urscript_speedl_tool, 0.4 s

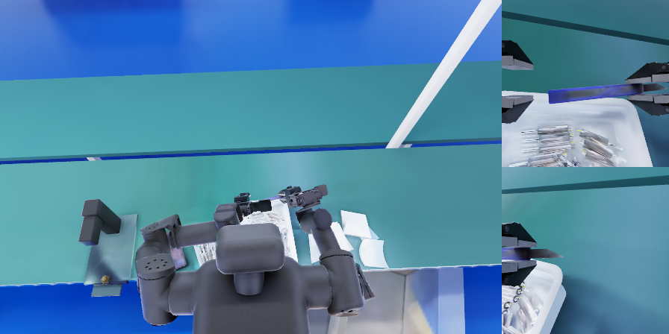R 119 1174 566, -40 81 43, 22 54 -81, 16. L -36 1174 547, 18 78 59, 15 58 -80, 31. Camera 1290, -2 85 52, 100 2 0

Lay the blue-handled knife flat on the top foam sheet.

speedl(in_tool([0.124, 0.123, -0.113, -0.72, -0.47, -0.80]), a=5) # right
rq_move(255) # right
speedl(in_tool([-0.006, 0.032, -0.006, -0.54, -0.19, -0.11]), a=5) # left
rq_move(234) # left
